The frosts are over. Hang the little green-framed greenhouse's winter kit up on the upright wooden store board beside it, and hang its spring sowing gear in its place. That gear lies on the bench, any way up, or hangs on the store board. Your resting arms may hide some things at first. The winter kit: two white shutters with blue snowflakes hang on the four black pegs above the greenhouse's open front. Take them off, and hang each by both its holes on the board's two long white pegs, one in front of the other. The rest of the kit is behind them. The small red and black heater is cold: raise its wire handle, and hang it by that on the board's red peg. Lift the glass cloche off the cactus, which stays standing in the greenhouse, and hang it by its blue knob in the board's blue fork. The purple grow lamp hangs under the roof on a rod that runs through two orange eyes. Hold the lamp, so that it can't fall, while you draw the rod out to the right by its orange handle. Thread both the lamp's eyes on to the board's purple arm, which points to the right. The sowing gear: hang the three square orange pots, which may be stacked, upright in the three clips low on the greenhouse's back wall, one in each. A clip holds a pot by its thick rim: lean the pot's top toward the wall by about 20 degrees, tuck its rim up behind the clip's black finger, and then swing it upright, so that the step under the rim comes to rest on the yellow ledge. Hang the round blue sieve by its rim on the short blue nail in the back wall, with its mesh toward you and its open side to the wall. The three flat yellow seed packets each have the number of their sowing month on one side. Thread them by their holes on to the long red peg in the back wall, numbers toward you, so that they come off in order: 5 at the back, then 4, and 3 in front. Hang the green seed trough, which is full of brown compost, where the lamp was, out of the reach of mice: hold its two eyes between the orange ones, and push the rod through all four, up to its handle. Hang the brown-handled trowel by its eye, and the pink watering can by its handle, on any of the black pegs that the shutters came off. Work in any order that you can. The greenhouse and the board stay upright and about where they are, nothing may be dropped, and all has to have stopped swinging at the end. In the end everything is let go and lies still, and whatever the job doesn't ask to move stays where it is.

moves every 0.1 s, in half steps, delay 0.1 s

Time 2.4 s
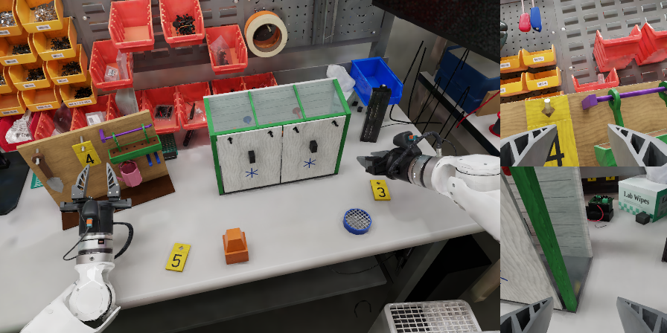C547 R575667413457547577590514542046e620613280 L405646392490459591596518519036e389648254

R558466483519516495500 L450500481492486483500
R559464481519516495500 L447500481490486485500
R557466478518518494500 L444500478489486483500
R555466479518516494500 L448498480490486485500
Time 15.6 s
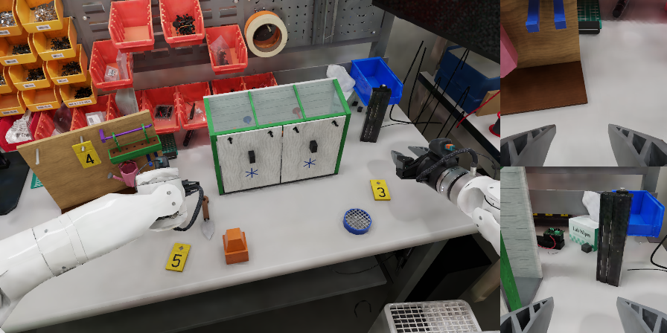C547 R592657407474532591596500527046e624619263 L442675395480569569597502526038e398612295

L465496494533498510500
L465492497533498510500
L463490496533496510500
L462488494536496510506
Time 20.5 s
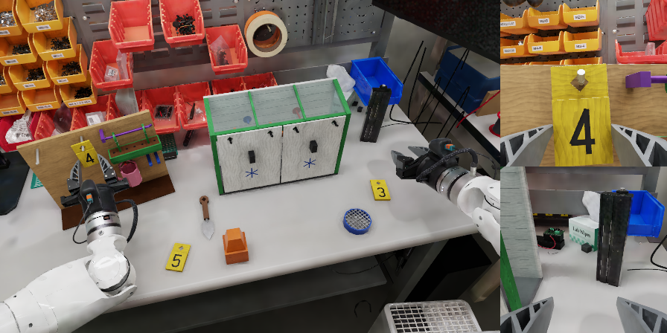C547 R592657407474532591596500527046e624619263 L397648400465476590593504537041e387625276

L507498487
L513500487
L508502491
L508500491
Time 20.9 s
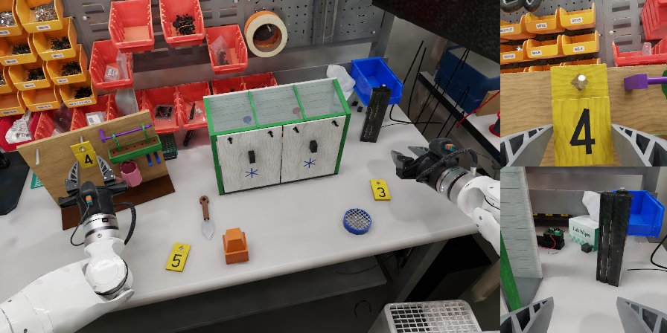C547 R592657407474532591596500527046e624619263 L398647398466476591593507537041e387624274

L510500490
L510498490
L508498491
L507498492
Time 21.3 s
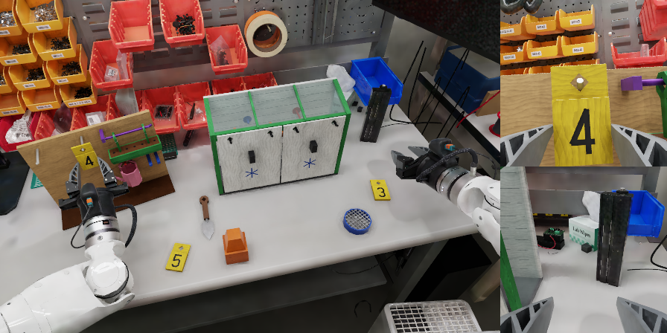C547 R592657407474532591596500527046e624619263 L399647397466476591593507537041e386624274

L507498492
L509500488
L510500487
L512502486
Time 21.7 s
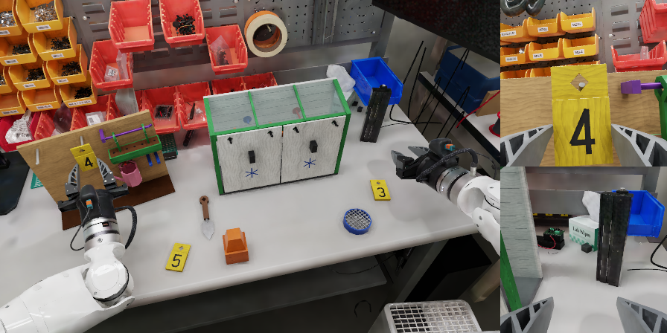C547 R592657407474532591596500527046e624619263 L399646395466476591593507537041e386624272

L508502491
L508504497
L504504499
L506504498
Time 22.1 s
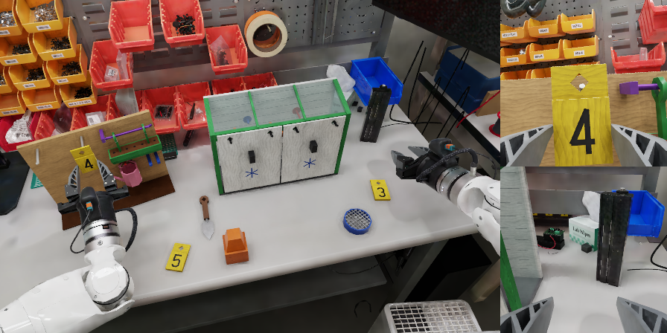C547 R592657407474532591596500527046e624619263 L400646394466476591593507537041e385624272

L507502499
L507502499
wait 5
L529506495488504497490
L557512488475508494490
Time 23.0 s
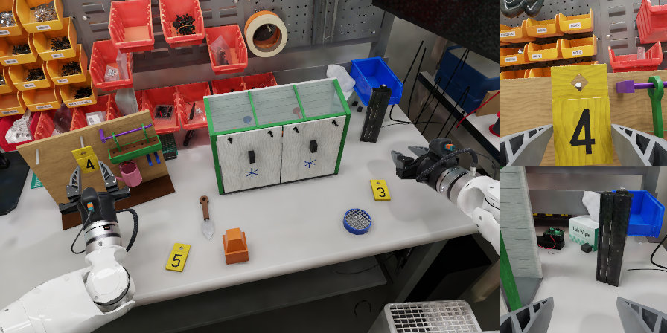C547 R592657407474532591596500527046e624619263 L402647393466478592593508536041e385624271

L557502488478508492490
L558500490478506492490
L564506490474506493490
L558500493479508493490
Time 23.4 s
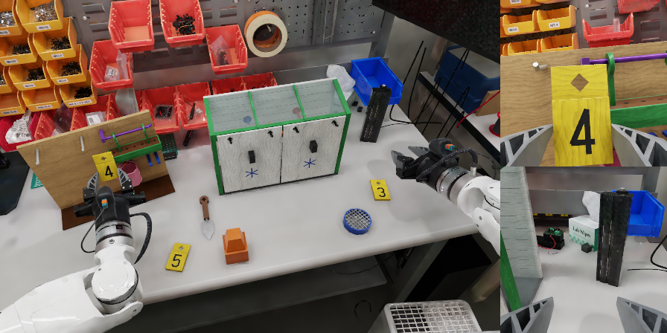C547 R592657407474532591596500527046e624619263 L413651391470498595595510530041e384621269

L558502493479508493490
L562510492475508494490
L560504496481508495490
L559506497479506493490
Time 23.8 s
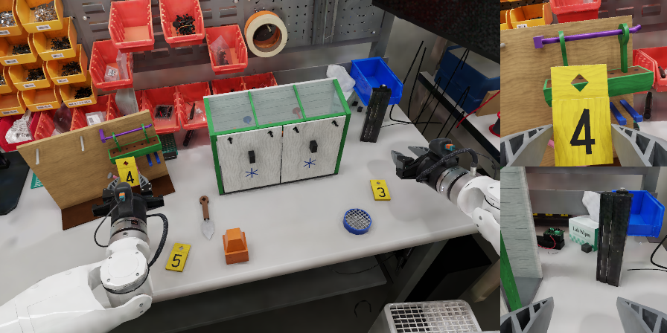C547 R592657407474532591596500527046e624619263 L425655389476516596597511523041e385619271

L565514495474506493490
L562504497481508495490
L560508499481506495490
L563518496475506494490
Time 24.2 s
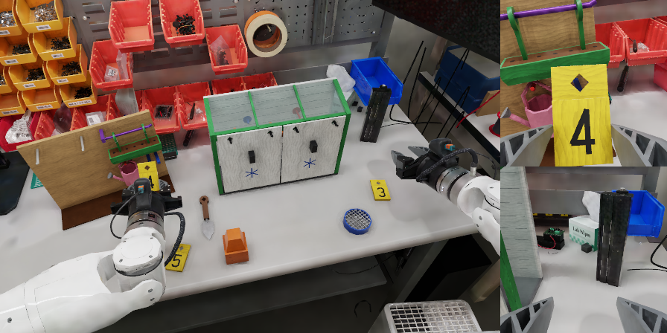C547 R592657407474532591596500527046e624619263 L436659387480533592598511517041e387618277

L560510501478506495490e518502539
L554512504479506496490e522502541
L561522500475506494490
L557518501478504495490
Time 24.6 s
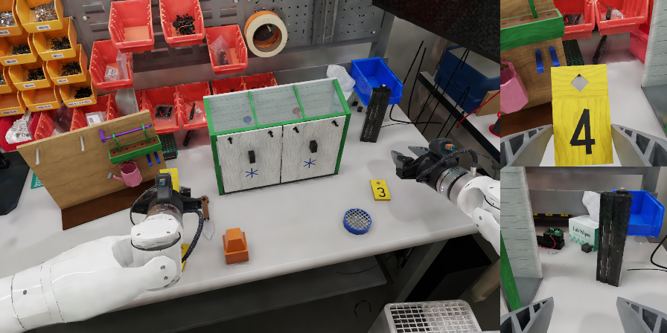C547 R592657407474532591596500527046e624619263 L449664386486551585599510510041e391617285

L557514504479504496490
L562520502475504497490
L561518503476504496490
L559518504478504495490
